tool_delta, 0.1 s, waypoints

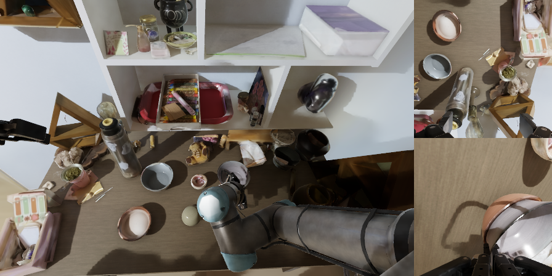R 150 689 336, 41 75 51, -36 -38 85, 5. L -386 342 274, -3 89 45, -100 -1 -5, 88. Camera 765, 2 76 64, 100 -3 0

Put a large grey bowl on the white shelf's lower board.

R452525449499500500496
